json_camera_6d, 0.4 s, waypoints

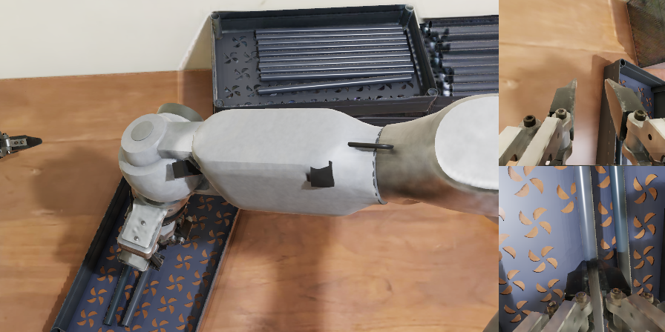R -143 124 913, -16 45 88, -94 -33 -1, 11. L -331 -34 886, 54 -13 83, 81 -18 -55, 26. Camera 880, 0 -50 -86
{"right": {"position": [-0.143, 0.124, 0.913], "rotation": [-0.285, 0.833, -0.475, -0.945, -0.327, -0.007], "gripper": 0.011}, "left": {"position": [-0.331, -0.034, 0.886], "rotation": [-0.220, -0.975, -0.007, 0.813, -0.180, -0.554], "gripper": 0.026}}

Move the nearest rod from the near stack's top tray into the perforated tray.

{"right": {"position": [-0.145, 0.130, 0.922], "rotation": [-0.291, 0.826, -0.484, -0.943, -0.334, -0.004], "gripper": 0.000}, "left": {"position": [-0.332, -0.034, 0.886], "rotation": [-0.218, -0.976, -0.006, 0.813, -0.178, -0.554], "gripper": 0.026}}
